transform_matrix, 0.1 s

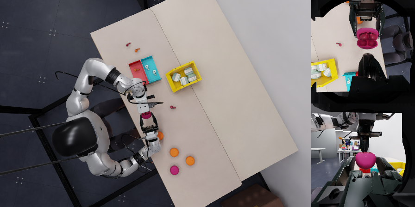R 257 -27 154, 15 95 26, 99 -16 3, 49. L 266 27 159, -5 -43 -90, -99 15 -2, 0. Camera 290 -60 1077, 3 8 -100, 92 -40 0
right matrix: -0.067 0.986 0.150 0.257 -0.252 -0.163 0.954 -0.027 0.965 0.026 0.260 0.154; gripper: 0.049
left matrix: -0.145 -0.988 -0.047 0.266 -0.888 0.151 -0.434 0.027 0.436 -0.021 -0.900 0.159; gripper: 0.000

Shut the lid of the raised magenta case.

right matrix: -0.067 0.986 0.153 0.257 -0.252 -0.165 0.954 -0.027 0.965 0.026 0.259 0.154; gripper: 0.006
left matrix: -0.161 -0.986 -0.048 0.265 -0.877 0.166 -0.451 0.017 0.453 -0.031 -0.891 0.162
